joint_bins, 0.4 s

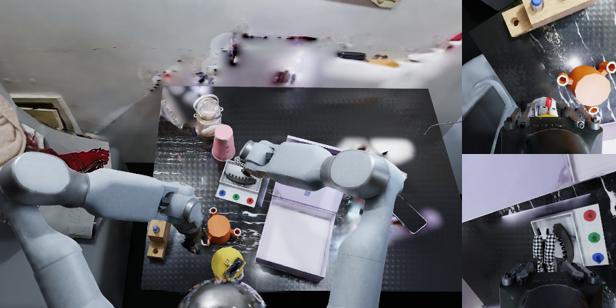R joints 39 80 -112 81 -75 30 -7, 619 -65 108, 39 8 -91, -81 50 -30, 27. L joints -50 -59 114 -117 128 -23 -32, 319 78 125, -9 -17 -98, 89 -46 0, 35. Camera -31 -5 1344, 49 0 -87, 3 -100 1

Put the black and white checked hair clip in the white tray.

120 131 128 115 113 126 140 0 128 128 128 128 128 128 128 90
